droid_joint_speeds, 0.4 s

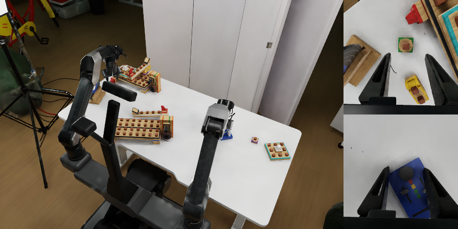R joints 11 132 -77 -4 1 -1, 508 -226 35, 63 15 -76, 22 -97 -1, 49. L joints 13 147 -135 66 14 -45, 469 478 79, 18 29 -94, 86 -52 1, 54. Camera -457 -517 1042, 61 38 -69, 53 -85 0

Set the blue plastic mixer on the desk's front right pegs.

[0.00, 0.01, 0.00, 0.01, 0.00, 0.01, 0.53, 0.00, 0.00, 0.00, 0.00, 0.00, 0.00, 0.42]
